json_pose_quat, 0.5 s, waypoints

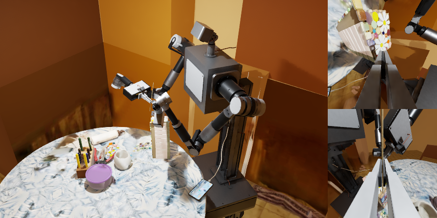R 330 -95 367, -40 90 -19, 91 41 1, 1. L 285 8 307, -34 -58 -74, -37 -64 67, 0. Camera 782 1414 1386, -28 -78 -56, -94 34 0
{"right": {"position": [0.330, -0.095, 0.367], "rotation": [0.532, -0.417, -0.648, -0.350], "gripper": 0.001}, "left": {"position": [0.285, 0.008, 0.307], "rotation": [0.349, 0.900, -0.242, -0.095], "gripper": 0.000}}

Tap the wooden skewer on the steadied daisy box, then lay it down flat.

{"right": {"position": [0.291, -0.060, 0.342], "rotation": [0.553, -0.408, -0.631, -0.360], "gripper": 0.000}, "left": {"position": [0.254, -0.022, 0.280], "rotation": [0.361, 0.893, -0.249, -0.098]}}
